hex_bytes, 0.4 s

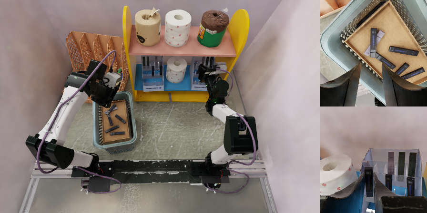R 242 676 650, -23 -24 94, 96 13 26, 13. L -235 715 437, 15 92 37, 87 5 -50, 35. Camera 951, 3 86 51, 100 -3 0

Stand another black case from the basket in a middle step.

7A57E48728297EA80BFFF7918079287B76D47F09C9
